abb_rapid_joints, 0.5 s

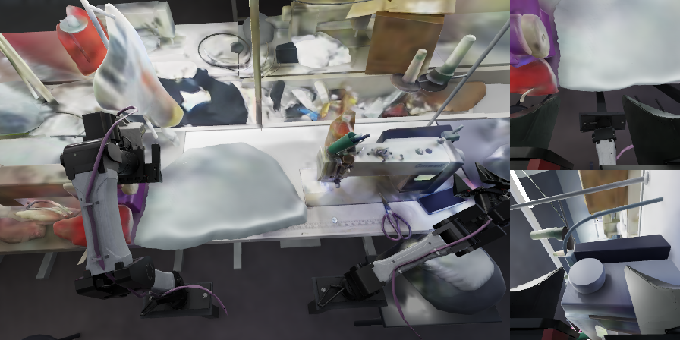R joints -70 149 96 64 -60 110, 347 -755 134, 98 -16 9, 12 17 -98, 86. L joints 11 86 111 -87 6 10, 275 325 313, 49 -1 -87, -1 -100 1, 87. Camera -108 10 932, 54 0 -84, -4 -100 -3
T_ROB_R: MoveAbsJ [-70.1,148.8,95.6,64.2,-60.3,110.4], vmax, fine, tool0;
T_ROB_R: g_MoveTo 86.5;
T_ROB_L: MoveAbsJ [11.5,85.5,111.3,-87.4,6.1,10.4], vmax, fine, tool0;
T_ROB_L: g_MoveTo 87.0;

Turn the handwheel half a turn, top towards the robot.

T_ROB_R: MoveAbsJ [-70.9,130.5,104.9,-11.7,-60.8,57.3], vmax, fine, tool0;
T_ROB_R: g_MoveTo 87.0;
